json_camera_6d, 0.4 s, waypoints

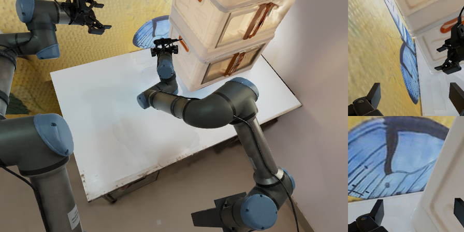R -55 -398 1179, -5 -63 77, 99 -11 -2, 87. L -288 -428 896, 66 -27 70, 33 94 6, 88. Camera 1002, 14 -46 -88
{"right": {"position": [-0.055, -0.398, 1.179], "rotation": [-0.100, -0.769, -0.632, 0.994, -0.111, -0.023], "gripper": 0.087}, "left": {"position": [-0.288, -0.428, 0.896], "rotation": [0.675, -0.194, -0.712, 0.329, 0.943, 0.055], "gripper": 0.088}}

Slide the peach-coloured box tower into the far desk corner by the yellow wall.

{"right": {"position": [-0.032, -0.414, 1.187], "rotation": [-0.090, -0.766, -0.636, 0.995, -0.090, -0.033], "gripper": 0.088}, "left": {"position": [-0.288, -0.428, 0.896], "rotation": [0.675, -0.193, -0.712, 0.328, 0.943, 0.056], "gripper": 0.088}}
